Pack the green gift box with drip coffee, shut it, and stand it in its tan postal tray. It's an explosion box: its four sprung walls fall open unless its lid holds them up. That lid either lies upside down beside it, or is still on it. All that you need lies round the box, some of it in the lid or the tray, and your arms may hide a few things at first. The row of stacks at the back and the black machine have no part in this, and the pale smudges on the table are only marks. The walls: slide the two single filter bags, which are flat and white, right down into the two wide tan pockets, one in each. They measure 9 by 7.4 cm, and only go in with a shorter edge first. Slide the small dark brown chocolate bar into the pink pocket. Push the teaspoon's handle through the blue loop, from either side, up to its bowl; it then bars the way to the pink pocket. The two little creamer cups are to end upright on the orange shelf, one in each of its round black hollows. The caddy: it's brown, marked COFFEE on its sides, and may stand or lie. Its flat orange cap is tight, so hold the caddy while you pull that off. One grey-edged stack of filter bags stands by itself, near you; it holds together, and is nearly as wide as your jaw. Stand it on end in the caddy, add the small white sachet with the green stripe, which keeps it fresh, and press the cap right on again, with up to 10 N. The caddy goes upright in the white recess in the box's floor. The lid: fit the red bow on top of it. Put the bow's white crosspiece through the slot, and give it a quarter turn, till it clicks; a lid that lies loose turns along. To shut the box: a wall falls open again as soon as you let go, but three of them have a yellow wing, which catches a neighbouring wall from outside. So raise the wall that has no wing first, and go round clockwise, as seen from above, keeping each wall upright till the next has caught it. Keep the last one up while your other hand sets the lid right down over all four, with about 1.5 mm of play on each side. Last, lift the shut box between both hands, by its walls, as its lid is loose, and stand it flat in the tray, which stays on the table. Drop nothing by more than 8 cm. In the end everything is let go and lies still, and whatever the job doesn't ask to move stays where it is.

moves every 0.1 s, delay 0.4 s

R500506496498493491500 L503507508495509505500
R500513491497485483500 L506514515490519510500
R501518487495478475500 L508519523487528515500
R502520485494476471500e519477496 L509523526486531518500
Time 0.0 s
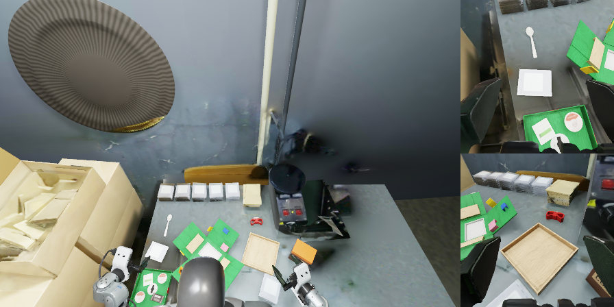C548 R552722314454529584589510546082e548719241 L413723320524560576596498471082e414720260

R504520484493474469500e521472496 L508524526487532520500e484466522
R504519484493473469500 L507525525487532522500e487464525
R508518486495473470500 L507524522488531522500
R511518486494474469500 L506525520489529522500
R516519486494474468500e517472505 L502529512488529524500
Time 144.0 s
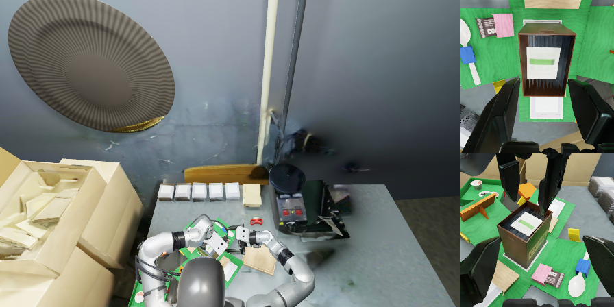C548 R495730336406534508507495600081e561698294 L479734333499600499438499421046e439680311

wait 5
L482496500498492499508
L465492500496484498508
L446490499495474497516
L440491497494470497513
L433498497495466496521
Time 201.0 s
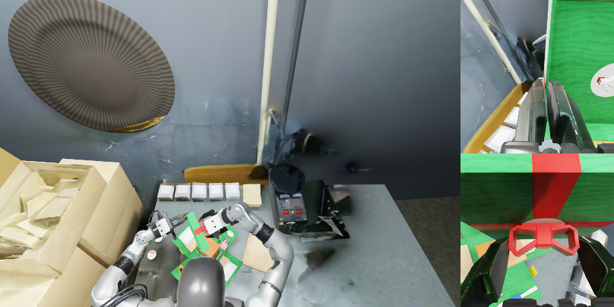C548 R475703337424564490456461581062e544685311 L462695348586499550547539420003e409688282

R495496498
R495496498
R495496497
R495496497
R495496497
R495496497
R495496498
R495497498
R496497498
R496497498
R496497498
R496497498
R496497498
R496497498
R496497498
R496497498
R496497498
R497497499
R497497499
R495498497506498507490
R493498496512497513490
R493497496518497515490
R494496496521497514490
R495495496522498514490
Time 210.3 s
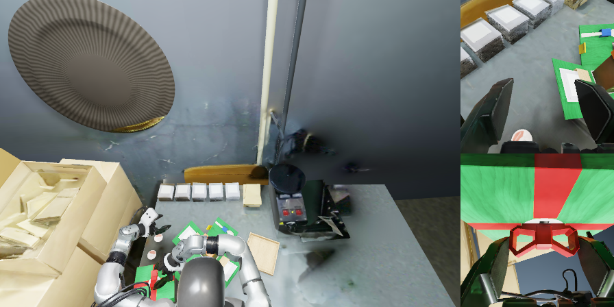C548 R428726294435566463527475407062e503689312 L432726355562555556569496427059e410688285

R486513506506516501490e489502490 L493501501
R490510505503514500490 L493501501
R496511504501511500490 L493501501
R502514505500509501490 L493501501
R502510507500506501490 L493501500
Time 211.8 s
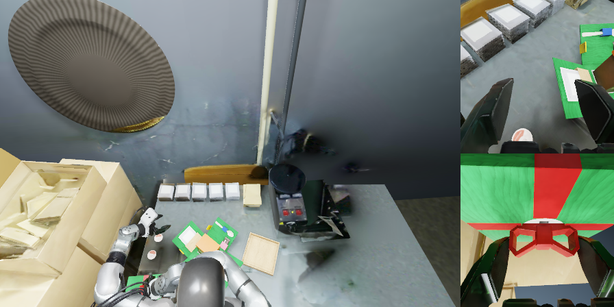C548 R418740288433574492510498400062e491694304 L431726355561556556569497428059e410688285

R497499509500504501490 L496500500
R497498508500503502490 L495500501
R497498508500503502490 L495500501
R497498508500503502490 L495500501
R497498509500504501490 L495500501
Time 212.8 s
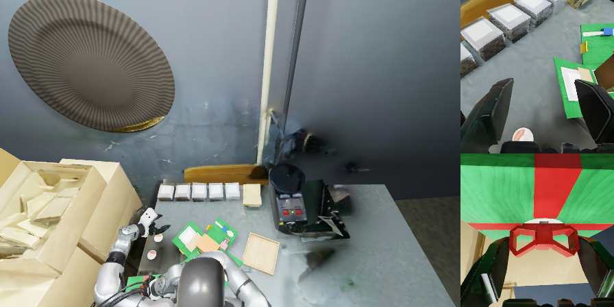C548 R418741287433574492510498400062e491694304 L431726355561556556570497428059e410688285

R498499506 L497500500
R498499506 L497499500
R498499505 L497500500
R498499505 L498500500
R498499505
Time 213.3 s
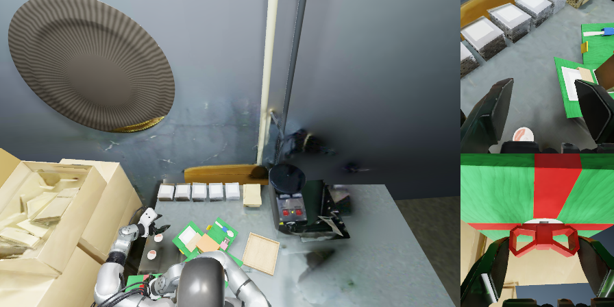C548 R418740288432573493508498400062e491695304 L431726355561556556570497428059e410688285

R498508506
R499517506500503500490 L498500500
R499523506502503500490
R499524504502503500490
R499524505502502500490
R499521505503502500490
R500516504503501500490
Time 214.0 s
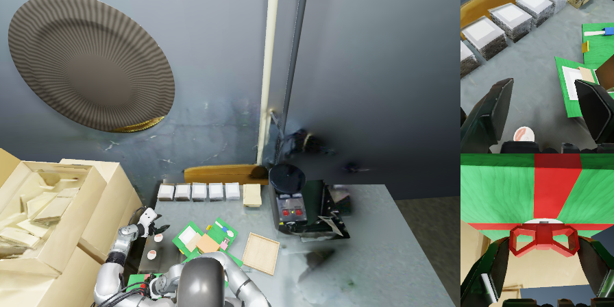C548 R418745289432573494505497400062e491697303 L430726355560556557570497429059e410688284

R500514503
R500512502
R499511501502501500490e496499496
R499508501e496497497
R500508500
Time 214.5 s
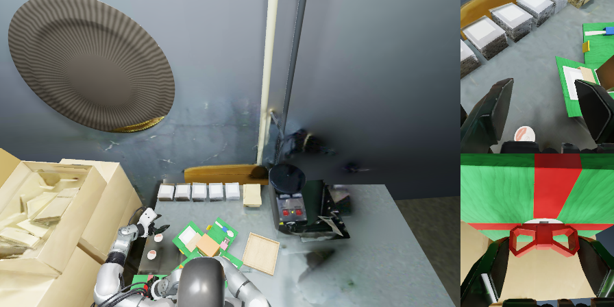C548 R418753290432573497502498400062e491701301 L430726355560556557570498429059e410688284

R501508500
R501508501
R500509499
R500506500
R500504501
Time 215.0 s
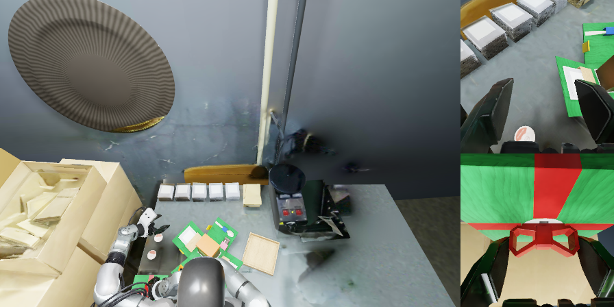C548 R417756291432573499501500400062e490702300 L430726355560556557570498429059e410688284

R501503500501499499521
R502503501501500499521
R502503501501500499517
R502503500
R501503500
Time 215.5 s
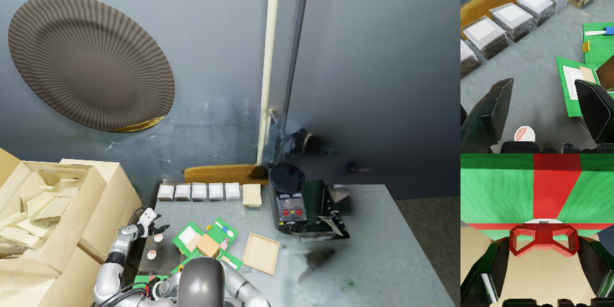C548 R417758291432573499501499400064e489703299 L430726355560556557570498429059e410688284

R501503500
R502503500
R502502500
R502502499
R501503500
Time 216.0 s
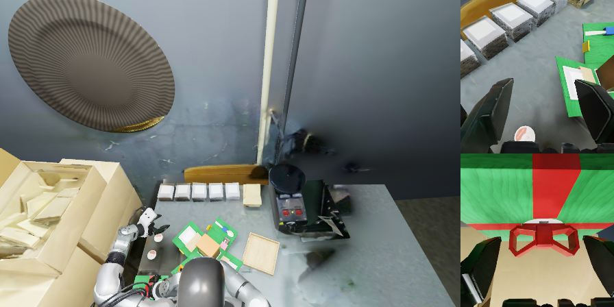C548 R417758291432573499500499400081e489703299 L430726355560556557570498429059e410688284

R501502500
R501502501
R501502500
R501502500
R502502500
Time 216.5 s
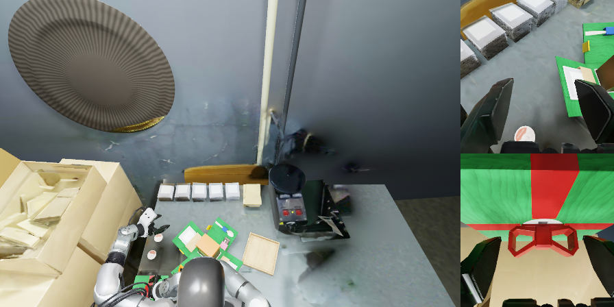C548 R417758291432573499500499400081e489703299 L430726355560556557570498429059e410688284

R502502501
R501502499
R501502501
R501502501
R501502500
R501502501
R508490498502498498500
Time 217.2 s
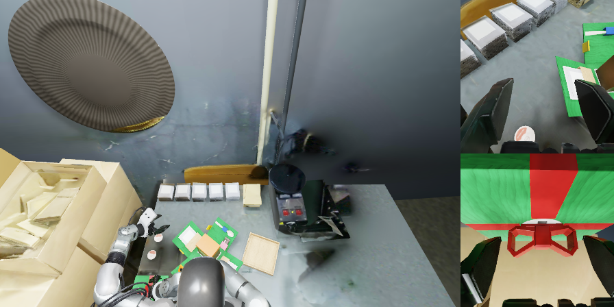C548 R417758290432573499500499400081e490702300 L430726355560556557570498429059e410688284

R515478496502497497500
R516475494495500498500
R513479496488506500500
R509481498485509501500
R508482500484510501500
R508482501484510501500
R508482501484511501500
R511476503479514502500
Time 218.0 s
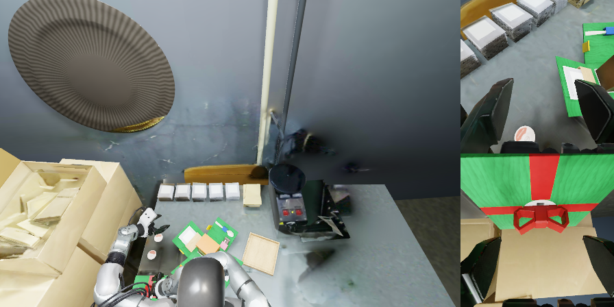C548 R422749291432573496495491401081e495699306 L430726355560556557570498429059e410688284

R514470505473518502500
R517466508469521503500 L502509483501502499506
R516463507467521504500 L503519465501504498506
R518462510465522505500 L505524446502505502500
R519462512465522505500 L508522440504505506500
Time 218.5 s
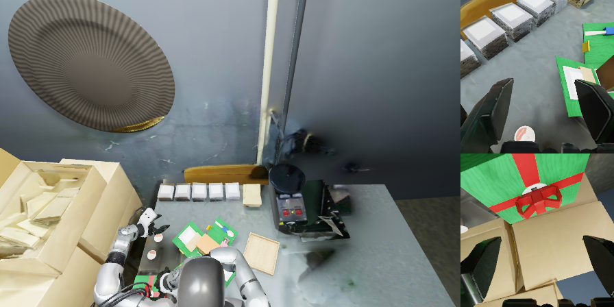C548 R427740294429570492474463410081e504702310 L430726355560556557570498429059e409687282

R522464514464523506500 L508519433506506513507
R523465514464522506500 L508518431507507518507
R525468517464522505500 L510516435508508522500
R525470518465522505500 L512516440509509524500
R528475520464522505500 L517520453510512521508
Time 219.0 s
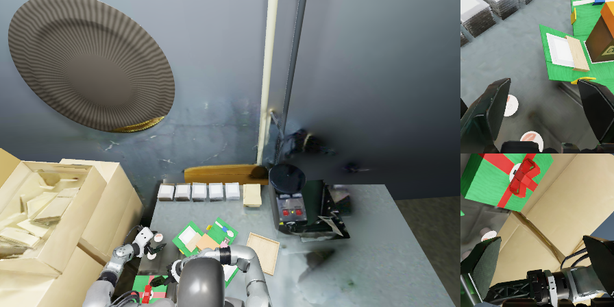C548 R436726301420558487452425455081e519708311 L427736333556560557568507427068e408682269

R530478521464522506500 L520524463510514518508e500498505
R533483522464521506500e522518480 L522528481509514509505e491513516
R534486522464521506500e519517479 L522527495509514503500
R537491523464520506500 L518521508510512499500
R540495523464520505500 L511522506506509499500
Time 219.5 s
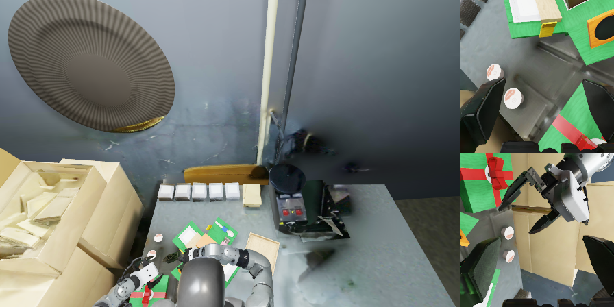C548 R449716311411545491455413521081e531716306 L430743311541566563550542424078e410675260

R543501522464519506500 L505515501502505499500
R544504521464519506500 L501508497
R547510519463518506500 L498504495
R549514517463518506500 L500504494
R553522513463518507500 L500504494
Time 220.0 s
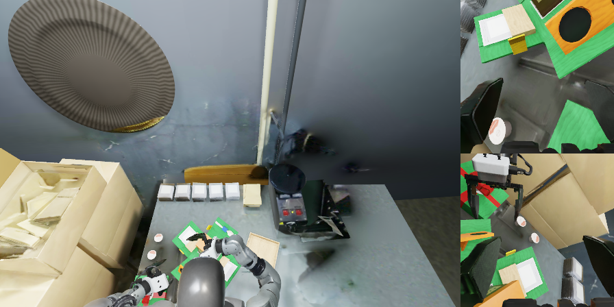C548 R467714322406533502480439576081e541722295 L438752313552557563536552423079e407683267

R555526510463518507500 L501504494
R556532503463517507500 L501504494
R557536498463517507500 L501504494
R554542487465516507500 L501504494
R550544479466516507500 L501504494
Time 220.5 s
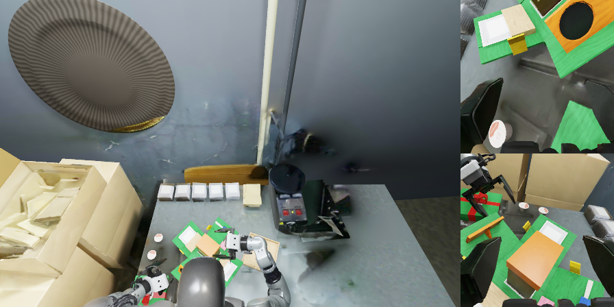C548 R490723330405528514512491599081e548725283 L438752313552557563536553423079e407685268

R535543466470514506500 L501503495
R522540457474513506500e505493456 L500503496
R504528459482509506500e501493460 L500502497
R491516466489505505500 L499502498
R482507474495502504500 L499502498
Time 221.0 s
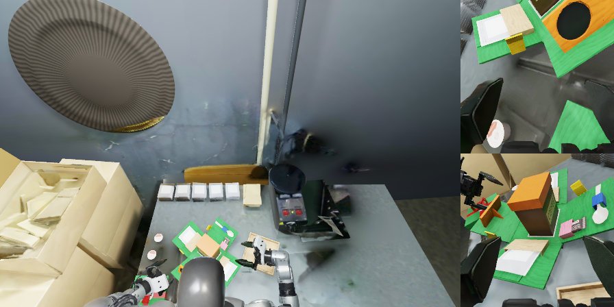C548 R514743323408529525537546581081e552725267 L438752312552558563536552422079e407685268

R480505475496501504500 L499502498
R485502483498500503500 L499501498
R491500490 L499501498
R495499495 L499501498
R495500495 L499501498
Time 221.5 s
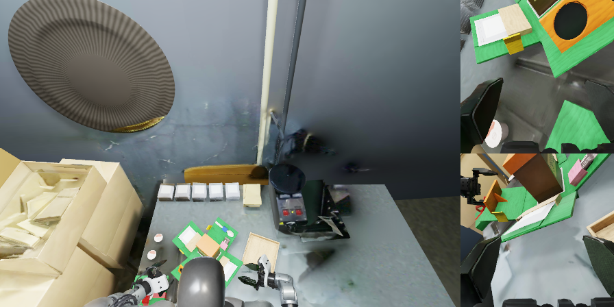C548 R513752309409529531542562566081e551724253 L438753312552558563536551422079e407685268

R495500495 L499501498
R495500495
R496500495
R496500495
R496500495
R496500495
R496500495
R496499495
R497499497
R499499498
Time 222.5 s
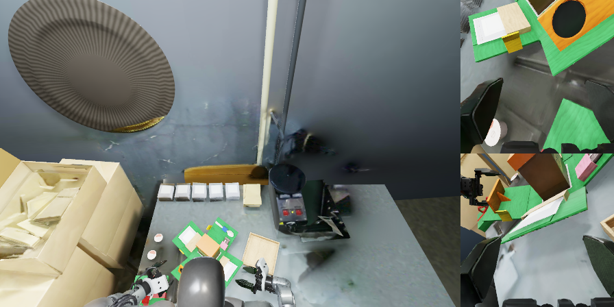C548 R511752308409528531542563566081e550724251 L438753311552559562536551422079e407685268

hold
hold
R495498505501500501500
R490497512501501501500
R486487514
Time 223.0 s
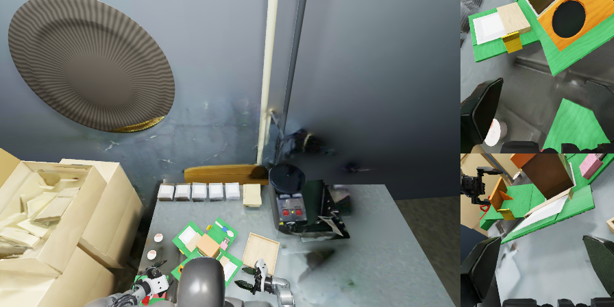C548 R511752307409528530541563566081e550724251 L438753311552559562536551422079e407685268

R485477511
R483472511
R482472513
R480476514
R478479515
R479485513500500501500
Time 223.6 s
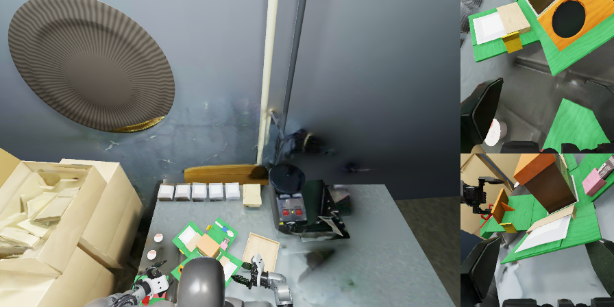C548 R506746313409527531541563566081e549726255 L438753311552559562536551422079e407685268

R483491510
R487495507
R488496506
R490496505
R493497502
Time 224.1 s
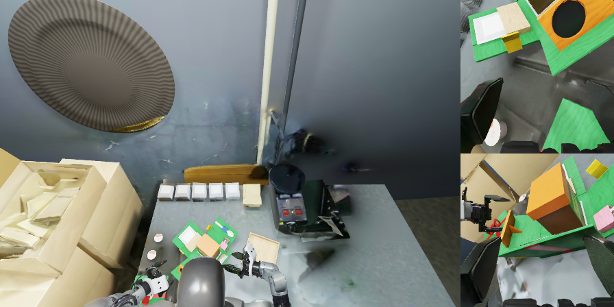C548 R497738320409527532542562566081e547729264 L438753311552559562536551422079e407685268

R493498502
R493498503
R492498504
R492498504
R493499503
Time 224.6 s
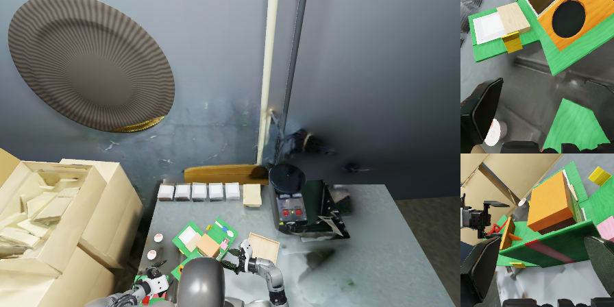C548 R494737322409527532542562566081e545730268 L438753311552559562536551422079e407685268

R495499501
R497499500
R497499500
R497499500
R497498500
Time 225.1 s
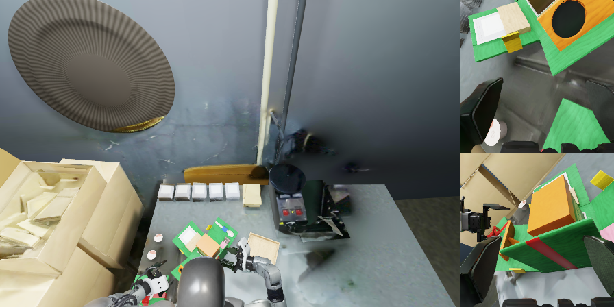C548 R492737323409527532542562566081e544731269 L438753311552559562536551422079e407685268

R498498500
R498498500
R498498501
R497498500
R498498500
R498498501
R498498501
R498498500
R498498500 L503501508502501500500
R498498500 L507501515
R498498500 L508491518
R498498500 L508479517
R498498500 L510473516
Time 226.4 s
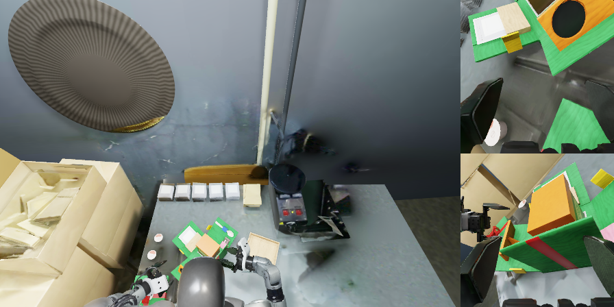C548 R492737323409527532542563566081e544731270 L438753311552558562536551422079e407684267

R498498500 L512474517
R498499500 L514476520502500498500
R498499500 L516477522
L516480523
L515483522
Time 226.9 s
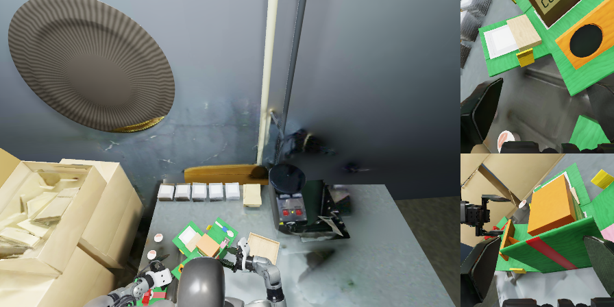C548 R492737323409527532542562566081e544731270 L442746317552559562535552422079e407682267

L512488518
L511491515
L510492514
L509493514
L508493512502501500500
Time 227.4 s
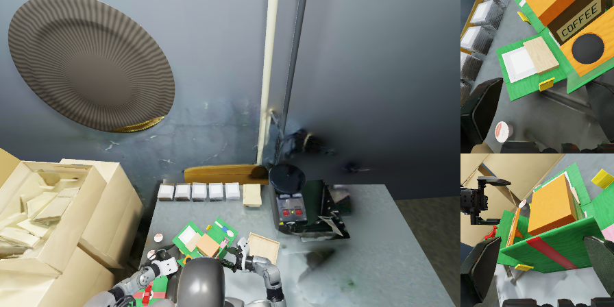C548 R492737323409527531541562566081e544731270 L448739325553558563535552422079e408681267

L506494510
L506494509
L506494510
L506494510
L506494510
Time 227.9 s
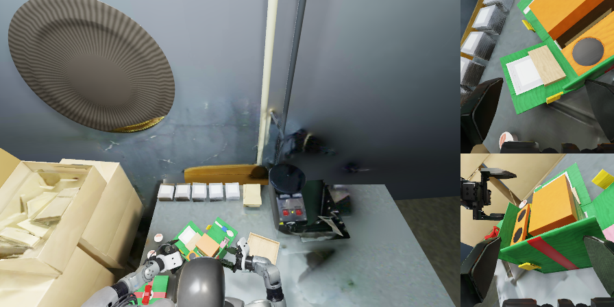C548 R492737323409527531541562566081e544731270 L451738329553558562535552422079e407683269

L505494508
L504494507
L503494505
L503494505
L503494505
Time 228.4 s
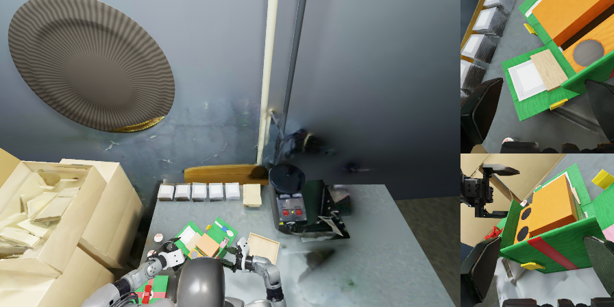C548 R492736323409527531541562566081e544731270 L453738331553558562535552422079e407684271

L503494505
L503494505
L503494505
L503494505
L502496503
L501498502
L501498501
L501498501
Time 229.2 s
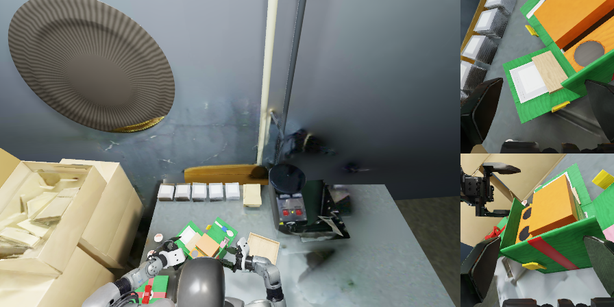C548 R492736323409527531541562566081e544731270 L453737332553557563535553422079e407684271

L501498501
L501498501
L501498501
hold
L501498501
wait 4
R512498495
R523495489
R518483489506499495500
R505471493511499492500
R494469495513498489500
R491473496512498489500
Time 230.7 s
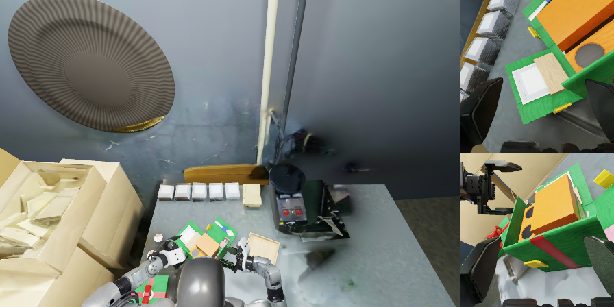C548 R495736322409526531540563566081e544731271 L453737332553557563535553423080e407684271

R489480498510498489500e498495531
R488485499509498489500e505489528
R483488499509496490500
R478489500510495491500
R470497503515494487500
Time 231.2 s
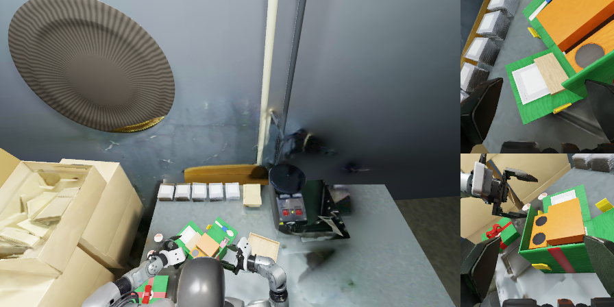C548 R492722321411531534545542579081e545729278 L453737332553557563535553423080e407684271

R463503506518492484500e491483534
R464515506519493483500e489488525
R471527507518497482500
R477533503517498484500
R482534503516498484500
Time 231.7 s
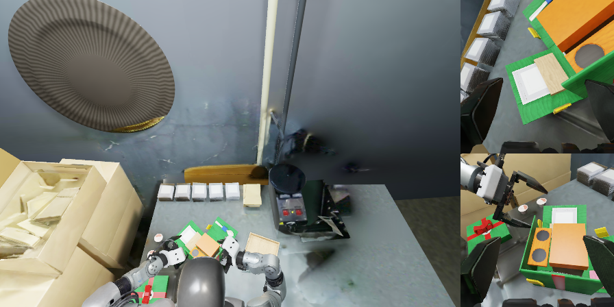C548 R480716320413539532539515591081e543724292 L453737332553557563535553423080e407684271

R489531502514499486500e501494506
R493527501511500488500e502493506
R496527501509501490500
R496525500509501491500
R499516505508502494500
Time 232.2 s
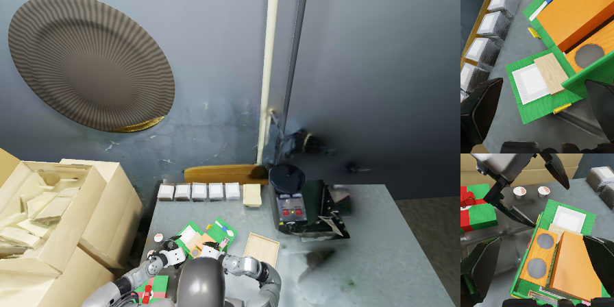C548 R468729319421551534531485594081e539722298 L453737332553557563535553423080e407684271

R501506508505503497500
R502499509503503499500
R502498509503504499500
R502498509503503500500
R502498508502503500500e502497502
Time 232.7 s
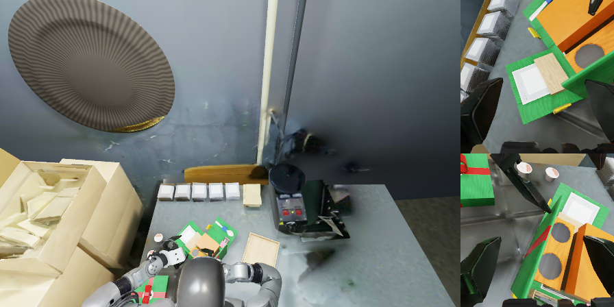C548 R466738317427557536526474593081e539721299 L453737332553557563535553423080e407684271

R502498508502502500500
R502498507
R502499507502503500500
R502499507502503500500
R502499507502503500500
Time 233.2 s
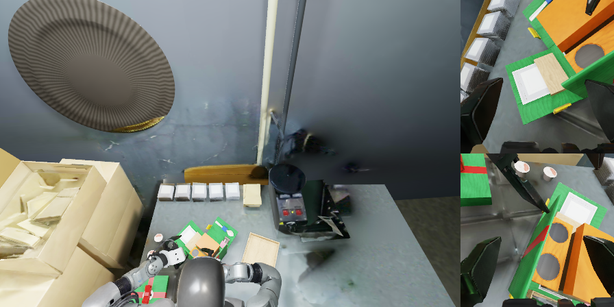C548 R466738317427557538527473592081e539721299 L453737332553557563535553423080e407684271

R502500506
R502499506
R502499506
R503499506
R503499506
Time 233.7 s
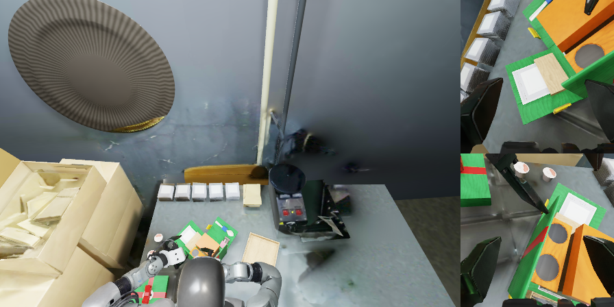C548 R466738318427557538527473592081e539720300 L453737332553557563535553423080e407684271

R502499506
R502499507
R502499507
R504502510502503500500
R507505514503504499500
R508505517504504499500
R507504516503504500500
R507502515503504500500
R506499514503503500500
R507498514503503500500
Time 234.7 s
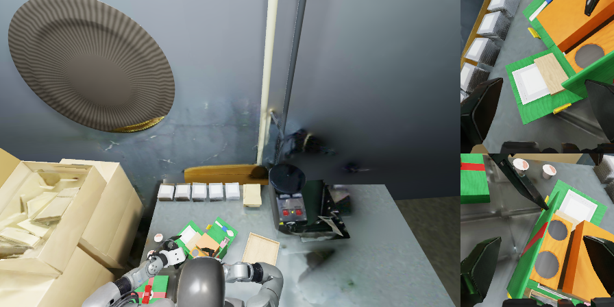C548 R468739319428558539528472592081e541719299 L453737332553557563535553423080e407684271

R507498515503503500500
R506497514503503501500
R504497512503503500500
R503497511503503500500e503495502
R503498510503503500500e502496502
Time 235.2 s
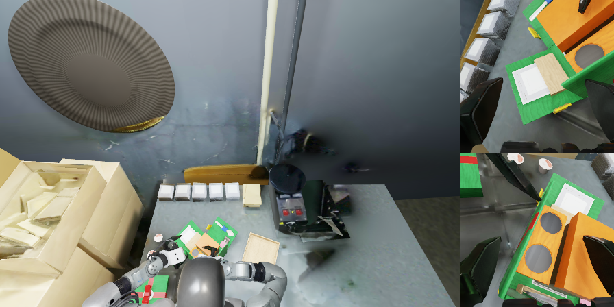C548 R470740321428558539528473592081e544718299 L453737332553557563535553423080e407684271

R503498508503502500500
R503498508503503500500
R503497508503503500500
R502497508503502500500
R502497508503502500500
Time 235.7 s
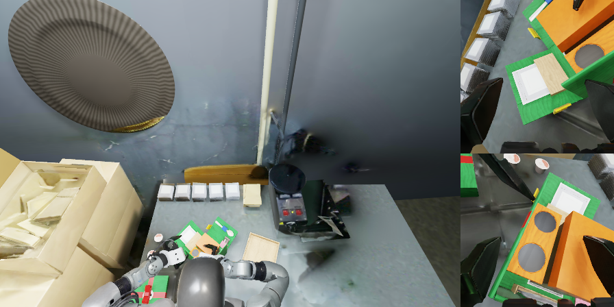C548 R470740322428557540529472592081e545716300 L453736332553557563535553423080e407684271

R502497508502502500500
R503497508503503500500
R503497509503503500500
R503496509503503500500
R502497508502502500500
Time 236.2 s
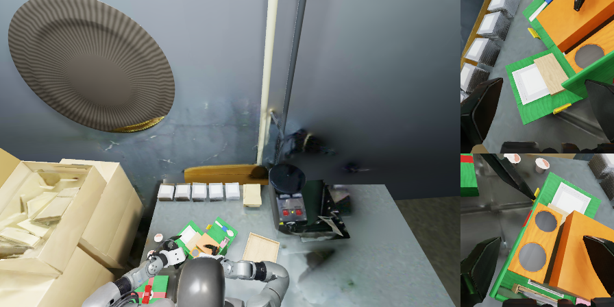C548 R470741322428557540528472592081e545716300 L453736332553557563535553423080e407684271

R502497508502502500500
R502497508503502500500 L493496491
R503496509503503500500 L486492482
R502496509503503500500 L478495493497501506500
R502496509503503500500 L474499511494502513500
